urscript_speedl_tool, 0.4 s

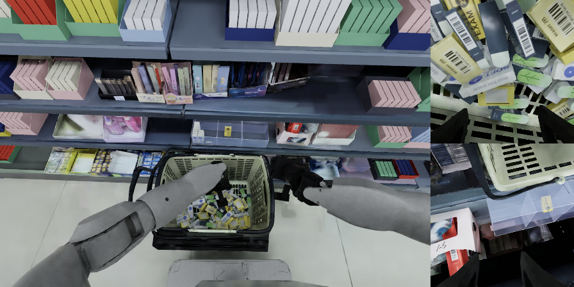R 221 674 317, -12 71 69, -97 -24 7, 39. L 8 961 312, 0 100 0, -96 0 -27, 67. Base. Camera 1260, 0 87 50, 100 0 0

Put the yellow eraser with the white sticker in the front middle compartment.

speedl(in_tool([0.000, 0.000, 0.000, 0.00, 0.00, 0.00]), a=5) # right
rq_move(140) # right
speedl(in_tool([-0.004, -0.003, 0.019, 0.00, 0.00, 0.00]), a=5) # left
rq_move(66) # left
set_base([0.000, 0.000, 0.000])
